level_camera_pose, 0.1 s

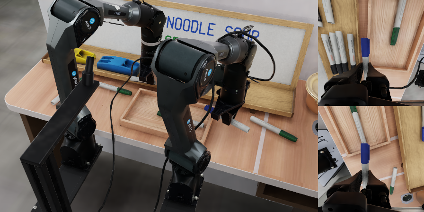R 187 678 682, 1 100 0, 63 -1 78, 16. L -24 686 864, -1 100 7, -28 6 -96, 15. Camera 765, 0 68 73, 100 0 0
R547669421501600500563499578016 L494671466499600507472506404015

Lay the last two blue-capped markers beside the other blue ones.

R545668418500600500545500589000 L505670467501600508472508404000
